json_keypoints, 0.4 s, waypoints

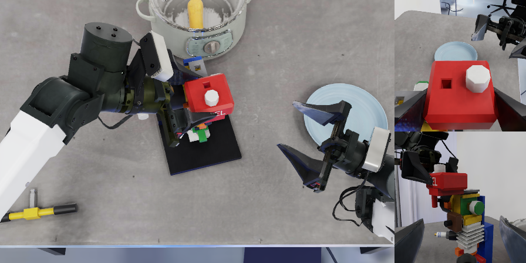R 280 -159 270, 42 88 21, 91 -42 -2, 79. L 313 -11 317, 19 -86 -48, -97 -23 2, 64. Camera 2 6 878, 41 -1 -91, -2 -100 0
{"right": {"points": [230.4, -264.9, 244.6, 235.5, -137.9, 271.1, 325.1, -179.6, 269.1]}, "left": {"points": [289.5, 91.9, 374.3, 271.8, -20.5, 317.8, 353.5, -1.4, 316.4]}}

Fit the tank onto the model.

{"right": {"points": [229.5, -265.1, 244.7, 234.1, -137.8, 270.9, 324.8, -180.1, 269.2]}, "left": {"points": [289.6, 90.0, 373.4, 291.8, -16.9, 314.7, 333.5, -7.0, 314.0]}}
